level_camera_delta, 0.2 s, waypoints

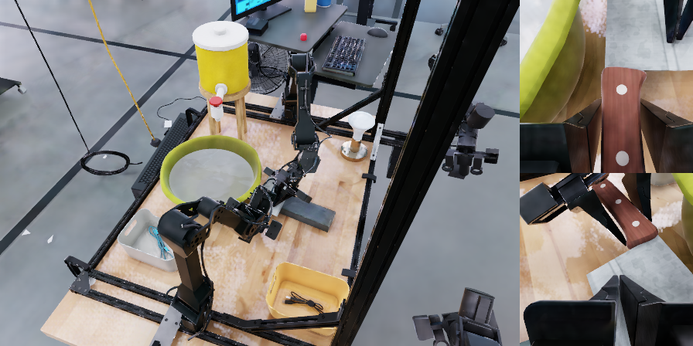R 41 917 737, -56 62 -55, -70 -1 71, 0. L -30 927 699, 0 70 71, 89 33 -33, 27. Camera 971, -1 72 69, 100 1 0

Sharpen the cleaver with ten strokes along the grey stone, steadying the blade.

R500501499500500500500 L500500500500500500473
